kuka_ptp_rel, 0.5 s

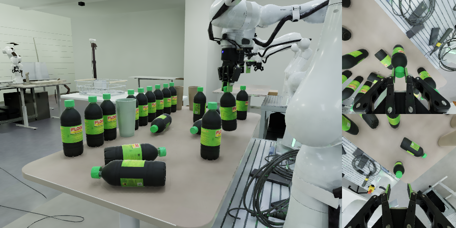R joints 15 -48 -5 -142 -6 93 -29, 292 -382 270, -1 -2 -100, 67 -74 1, 55. L joints -24 -6 -30 -116 0 109 80, 304 -14 209, 2 5 -100, -72 69 2, 32. Camera 98 962 315, 42 -88 -22, -90 -43 1

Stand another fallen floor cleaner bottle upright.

R: GRIP(55.6)
L: PTP_REL {A1 -0.68, A2 0.85, A3 -1.87, A4 -1.20, A5 4.60, A6 0.06, A7 -4.59}
L: GRIP(0.0)
